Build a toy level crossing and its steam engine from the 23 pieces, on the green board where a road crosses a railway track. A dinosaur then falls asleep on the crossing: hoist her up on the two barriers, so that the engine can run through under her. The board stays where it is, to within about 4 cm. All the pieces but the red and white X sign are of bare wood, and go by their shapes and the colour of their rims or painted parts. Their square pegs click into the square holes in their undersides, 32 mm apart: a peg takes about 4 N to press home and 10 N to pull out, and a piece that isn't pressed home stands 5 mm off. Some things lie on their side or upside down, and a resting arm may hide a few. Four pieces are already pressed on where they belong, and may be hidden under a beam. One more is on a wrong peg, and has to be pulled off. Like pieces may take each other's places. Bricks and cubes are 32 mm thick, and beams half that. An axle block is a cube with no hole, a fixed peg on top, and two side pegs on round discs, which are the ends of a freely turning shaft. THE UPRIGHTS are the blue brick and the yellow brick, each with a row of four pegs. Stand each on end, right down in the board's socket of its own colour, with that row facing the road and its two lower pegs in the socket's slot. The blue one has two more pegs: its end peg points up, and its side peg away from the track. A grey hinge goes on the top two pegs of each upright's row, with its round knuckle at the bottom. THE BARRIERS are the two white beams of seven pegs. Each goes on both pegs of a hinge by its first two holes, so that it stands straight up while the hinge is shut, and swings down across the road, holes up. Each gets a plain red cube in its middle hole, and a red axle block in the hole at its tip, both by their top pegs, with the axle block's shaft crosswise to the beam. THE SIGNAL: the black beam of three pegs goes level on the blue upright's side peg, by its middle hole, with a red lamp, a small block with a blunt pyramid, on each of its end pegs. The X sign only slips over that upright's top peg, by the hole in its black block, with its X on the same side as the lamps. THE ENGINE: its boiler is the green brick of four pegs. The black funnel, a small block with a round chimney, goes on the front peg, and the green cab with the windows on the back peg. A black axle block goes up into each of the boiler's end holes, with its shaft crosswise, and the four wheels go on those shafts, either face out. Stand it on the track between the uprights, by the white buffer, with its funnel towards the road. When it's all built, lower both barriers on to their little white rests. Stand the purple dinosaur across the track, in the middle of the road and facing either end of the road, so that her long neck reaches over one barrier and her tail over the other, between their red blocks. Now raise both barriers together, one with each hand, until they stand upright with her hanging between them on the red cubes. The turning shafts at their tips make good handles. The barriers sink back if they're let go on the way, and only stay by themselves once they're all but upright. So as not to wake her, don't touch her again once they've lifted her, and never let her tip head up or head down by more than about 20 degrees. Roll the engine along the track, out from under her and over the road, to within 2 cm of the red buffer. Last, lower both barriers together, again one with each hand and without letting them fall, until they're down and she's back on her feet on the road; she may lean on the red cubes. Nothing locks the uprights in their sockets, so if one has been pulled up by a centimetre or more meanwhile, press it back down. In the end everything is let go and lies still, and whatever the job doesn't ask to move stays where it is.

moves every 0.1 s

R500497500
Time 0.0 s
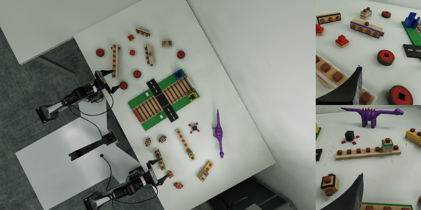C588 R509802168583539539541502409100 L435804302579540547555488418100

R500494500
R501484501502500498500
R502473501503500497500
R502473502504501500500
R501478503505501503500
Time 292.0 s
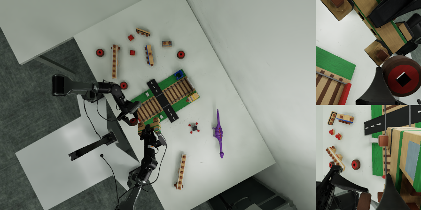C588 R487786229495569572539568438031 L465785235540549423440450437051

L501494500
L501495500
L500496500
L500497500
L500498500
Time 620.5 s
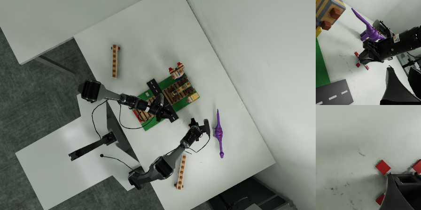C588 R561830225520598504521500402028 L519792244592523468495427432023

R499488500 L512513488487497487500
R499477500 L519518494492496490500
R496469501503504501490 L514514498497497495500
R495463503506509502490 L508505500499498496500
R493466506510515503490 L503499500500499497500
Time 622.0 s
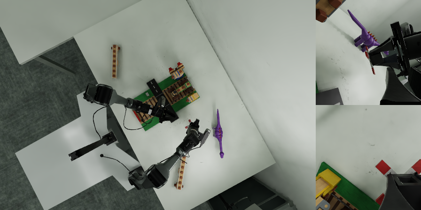C588 R554813228517596524460529413028 L524797242595511471490422439023

R491484507514521506490
R491484507513521506490
R491484507513520507490
R490484507513520507490
R489484508513520507490
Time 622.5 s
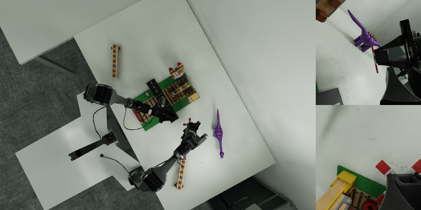C588 R550809229517593533435536433028 L524797242595511470490422439023

R489484508513520507490
R489483508513520508490
R488482507513519508490
R488482507512517507490
R489484507510513505490
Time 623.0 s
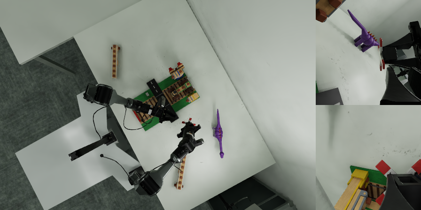C588 R547804230519590540416536459028 L524797242595511470490422439023

R490485507507509504490
R491486507505506503490
R491487506504504502490
R490487505504503502490
R489487504503503502490
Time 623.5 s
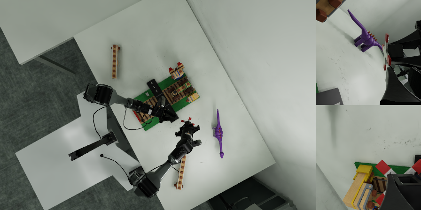C588 R545801231520588543412536468028 L524797242595511470490422439023

R491490504503502502490
R492493503
R494495502
R494496502
R495495502
R495495502
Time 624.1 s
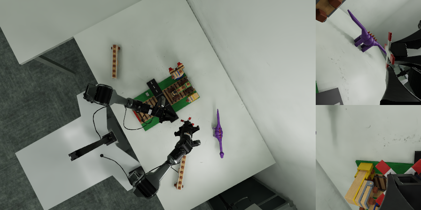C588 R544799232520587544411535470028 L524797242595511470490422439023

R495496502
R496498502
R497499501
hold
hold
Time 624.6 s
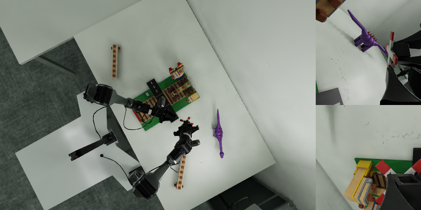C588 R542799232519587545411535470028 L524797242595511470490422439023

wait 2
L508500496499500501500
L515500493
L514500494
L513503494
L513504495500500503500
